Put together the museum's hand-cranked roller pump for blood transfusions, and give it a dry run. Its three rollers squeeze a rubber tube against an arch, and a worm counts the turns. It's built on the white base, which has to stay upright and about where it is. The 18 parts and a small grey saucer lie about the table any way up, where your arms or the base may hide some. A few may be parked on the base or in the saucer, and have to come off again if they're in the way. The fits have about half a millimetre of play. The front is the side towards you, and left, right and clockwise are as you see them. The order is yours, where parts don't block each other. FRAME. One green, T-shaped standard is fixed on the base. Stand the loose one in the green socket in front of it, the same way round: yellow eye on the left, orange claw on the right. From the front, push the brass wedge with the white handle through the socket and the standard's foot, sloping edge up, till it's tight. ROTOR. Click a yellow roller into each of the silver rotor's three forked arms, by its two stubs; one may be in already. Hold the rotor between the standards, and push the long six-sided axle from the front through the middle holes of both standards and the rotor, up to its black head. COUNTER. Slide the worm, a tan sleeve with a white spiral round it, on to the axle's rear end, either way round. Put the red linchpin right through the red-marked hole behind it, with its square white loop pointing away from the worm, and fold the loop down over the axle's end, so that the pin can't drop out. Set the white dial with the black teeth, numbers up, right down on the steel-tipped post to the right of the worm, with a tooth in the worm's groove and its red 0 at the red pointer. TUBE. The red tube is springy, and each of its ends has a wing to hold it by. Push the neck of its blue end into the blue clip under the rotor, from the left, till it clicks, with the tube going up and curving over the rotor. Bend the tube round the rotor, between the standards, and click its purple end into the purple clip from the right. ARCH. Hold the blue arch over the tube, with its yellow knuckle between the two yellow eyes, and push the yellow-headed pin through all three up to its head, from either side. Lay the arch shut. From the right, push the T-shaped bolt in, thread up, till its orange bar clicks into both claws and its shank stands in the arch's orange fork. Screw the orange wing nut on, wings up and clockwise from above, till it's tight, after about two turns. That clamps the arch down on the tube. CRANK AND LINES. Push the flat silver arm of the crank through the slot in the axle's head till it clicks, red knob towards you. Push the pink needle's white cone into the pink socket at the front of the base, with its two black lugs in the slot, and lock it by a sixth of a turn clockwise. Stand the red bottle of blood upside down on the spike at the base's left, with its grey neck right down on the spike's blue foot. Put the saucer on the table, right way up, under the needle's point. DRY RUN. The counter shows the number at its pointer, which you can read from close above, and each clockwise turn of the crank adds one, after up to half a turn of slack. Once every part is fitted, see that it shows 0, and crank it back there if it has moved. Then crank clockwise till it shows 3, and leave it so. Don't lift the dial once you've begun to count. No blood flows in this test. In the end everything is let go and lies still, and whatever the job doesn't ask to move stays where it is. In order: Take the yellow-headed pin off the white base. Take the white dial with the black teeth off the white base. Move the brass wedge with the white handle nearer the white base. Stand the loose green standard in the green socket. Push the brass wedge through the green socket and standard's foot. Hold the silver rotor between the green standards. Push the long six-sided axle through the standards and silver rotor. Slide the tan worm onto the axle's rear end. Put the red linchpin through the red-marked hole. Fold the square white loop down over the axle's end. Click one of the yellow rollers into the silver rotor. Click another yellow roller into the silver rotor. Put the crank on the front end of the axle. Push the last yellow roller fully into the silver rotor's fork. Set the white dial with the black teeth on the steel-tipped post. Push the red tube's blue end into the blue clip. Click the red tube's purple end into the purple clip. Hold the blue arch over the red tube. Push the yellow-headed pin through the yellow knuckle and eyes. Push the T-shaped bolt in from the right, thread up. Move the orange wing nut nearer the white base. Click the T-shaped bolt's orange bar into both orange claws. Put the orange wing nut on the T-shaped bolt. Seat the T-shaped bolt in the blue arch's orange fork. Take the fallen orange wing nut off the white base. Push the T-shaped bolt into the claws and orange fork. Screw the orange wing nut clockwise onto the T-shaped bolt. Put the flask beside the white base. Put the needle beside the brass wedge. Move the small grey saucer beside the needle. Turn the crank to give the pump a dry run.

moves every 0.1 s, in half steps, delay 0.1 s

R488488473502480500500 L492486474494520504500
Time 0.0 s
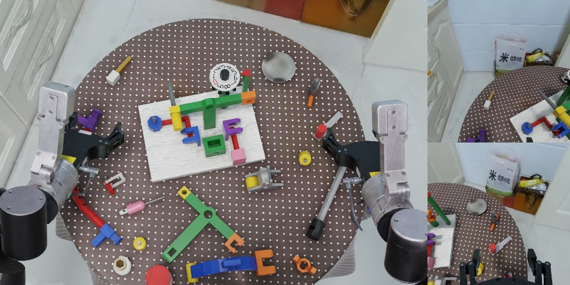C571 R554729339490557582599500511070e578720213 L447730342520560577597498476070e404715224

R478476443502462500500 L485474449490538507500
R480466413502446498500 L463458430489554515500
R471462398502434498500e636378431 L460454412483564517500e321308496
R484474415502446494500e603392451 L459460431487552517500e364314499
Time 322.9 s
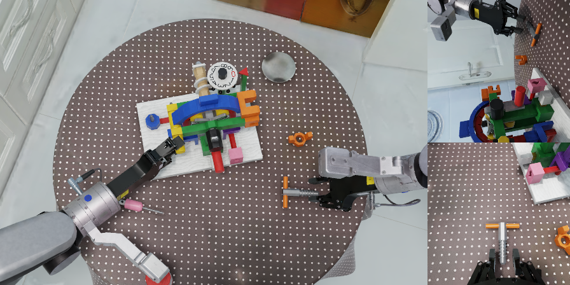C571 R543759321431572504503497600025e612668257 L482736335574513566485599497016e379685253

R520508495500500534500 L496500502
R514510495500500524500 L496500502
R504504500501500512500e494524496 L496502502
R500506498e500514494 L496502502
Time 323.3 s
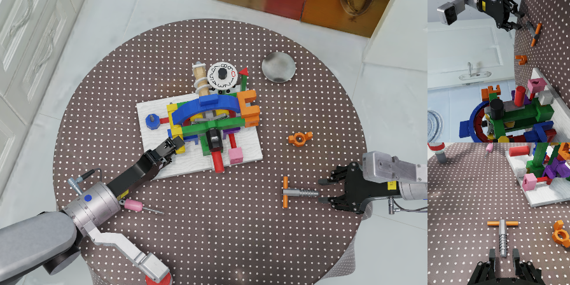C571 R546760321417555505503497600025e610674256 L482736335574513566485599497016e379685253

L496500502
L496500502
L496502502
L496502502
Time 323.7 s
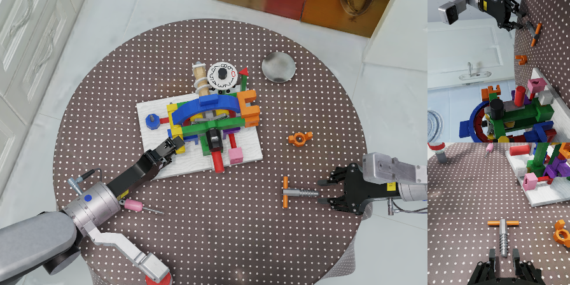C571 R546760320416554505503497600025e610676255 L482736335574513566485599497016e379685253

L496500502
L496500502
R516490501 L496502502
R532480500 L496502502
R538476501500502500500 L496500502
R532478502 L496500502
R518488503 L496502502
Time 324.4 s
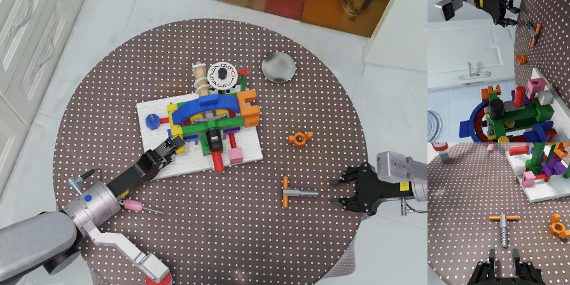C571 R551758320416555505504498600025e612674254 L482736335574513566485599497016e379685253

R506494504 L496502502
L496500502
R498496502 L496500502
R498496502 L496502502
L496502502
L496500502
L496500502
L496502502
L496502502
L496500502
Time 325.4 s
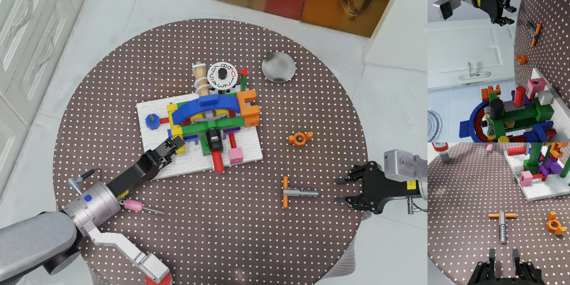C571 R553756320416555505504497600025e612674254 L482736335574513566485599497016e379685253

R480512501498500502500 L496500502
R464520502 L496502502
R464522500496498502500 L496502502
R474520498 L496500502
R476520500 L496500502
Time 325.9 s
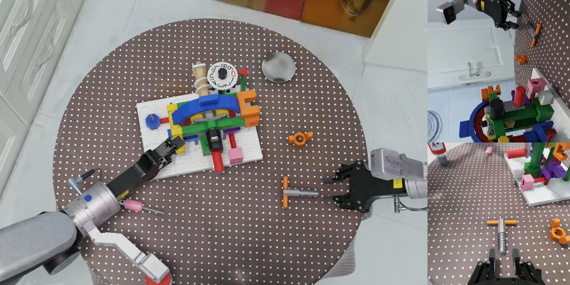C571 R548758321416553504504498600025e610675256 L482736335574513566485599497016e379685253

R480518499 L496502502
R486514497 L496502502
R490512499 L496500502
R490512497 L496500502
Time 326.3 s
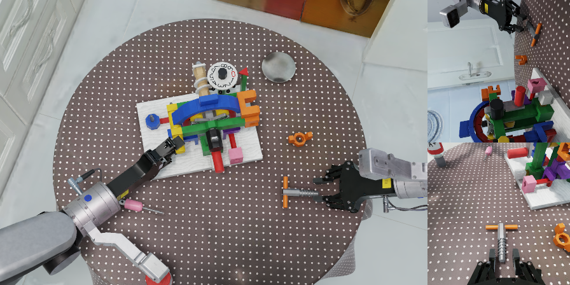C571 R544761321415553504504499600025e609677257 L482736335574513566485599497016e379685253

R488514497 L496502502
R488514497 L496502502
R486514497 L496500502
R494510498498500500475 L496500502
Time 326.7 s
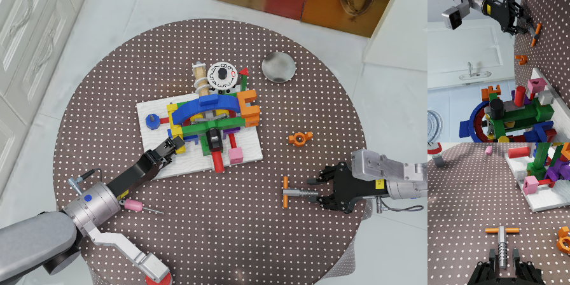C571 R541762321415553504504499600025e608678258 L482736335574513566485599497016e379685253

R498506496498500500475 L496502502
R502504498500500498485 L496502502
R500504498500500498487 L496500502
R502504498500500498487 L496500502
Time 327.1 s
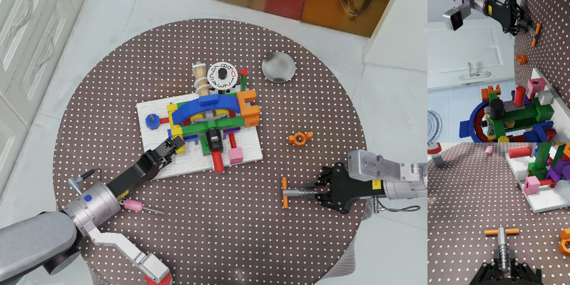C571 R540763321415553503503499600013e607678258 L482736335574513566485599497016e379685253

R502504498500502500487 L496502502
R504504498 L496502502
R504504498 L496500502
R504504498 L496500502
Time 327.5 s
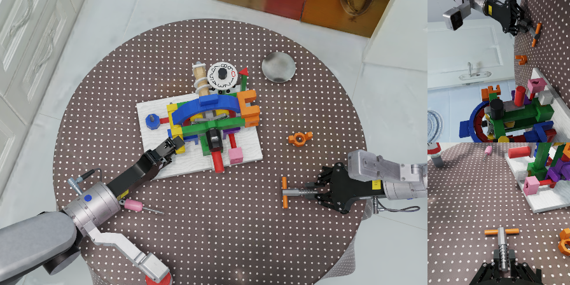C571 R540763321415553504504499600013e608678258 L482736335574513566485599498016e379685253

R504504498 L496502502
R502504498 L496502502
R502504498 L496500502
R502504498 L496500502
R502504498 L496502502
R502504498 L496502502
R502504500498500498514 L496500502
R502504500498500498508 L496500502
R502502500500500498506 L496502502
L496502502
L496500502
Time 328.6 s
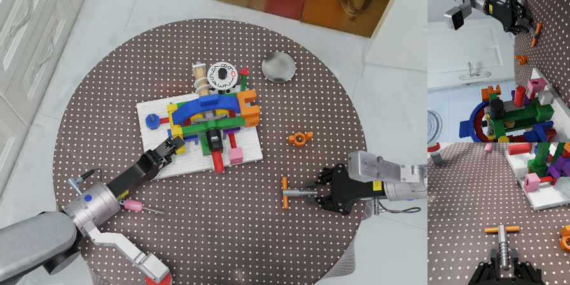C571 R541764321416554504504499600021e608678258 L482736335574513566485599498016e379685253

L496500502
R498500502 L496502502
R498502500 L496502502
R498504500 L496500502
R498504500 L496500502
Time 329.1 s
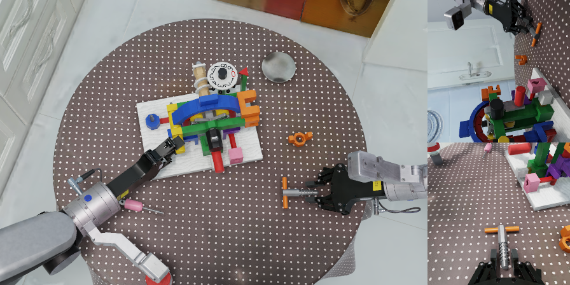C571 R541764321416554504504499600021e608678258 L482736335574513566485599498016e379685253

L496500502
L496502502
R498502498500498502479 L496502502
R498502498500498502479 L496500502
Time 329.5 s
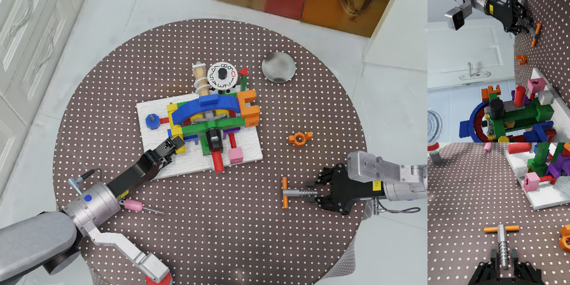C571 R541764321416554504504499600021e608679258 L482736335574513566485599498016e379685253

R498500500498500500487 L496500502
R498500500498500500487 L496502502
R498500500500500500487 L496502502
L496500502
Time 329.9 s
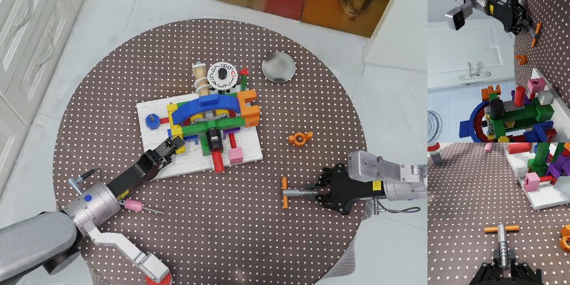C571 R541764321416553504504499600014e607679259 L482736335574513566485599498016e379685253

L496500502
L496502502
L496502502
L496500502
L496500502
L496502502
L496502502
R500474498 L496500502
R500448498500498498490 L496500502
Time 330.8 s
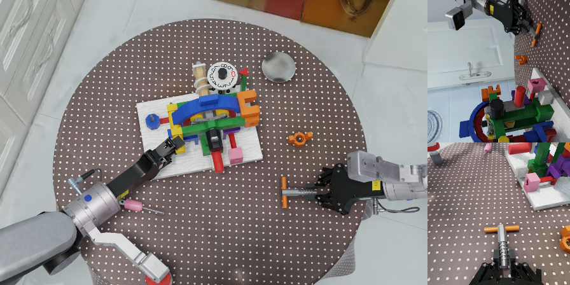C571 R540764321416553503504500600014e608678258 L482736335574513566485599498016e379685253

R505426514521498481490 L496502502
R504416524540496465490 L496502502
R502408530551494457490 L496500502
R500412532557494450490 L496500502
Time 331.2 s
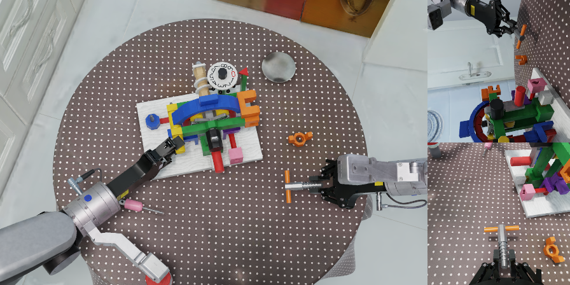C571 R541752323427567512500482598014e615668251 L482736335574513566485599498016e379685253

R494418530563490452490 L496502502
R490426531563486456490 L496502502
R484444527564480462490 L496500502
R478456526564474466490 L496500502
